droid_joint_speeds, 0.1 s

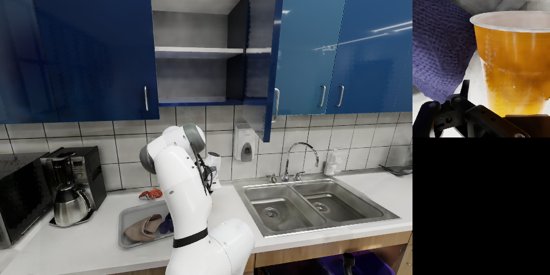R joints 33 40 -45 -113 55 135 73, 609 -76 36, 10 15 -98, 85 -52 0, 88. Camera -364 86 751, 94 -17 -28, -18 -98 0

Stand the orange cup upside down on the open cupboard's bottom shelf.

[-0.01, 0.01, 0.00, 0.02, -0.01, -0.02, 0.02, 0.00]
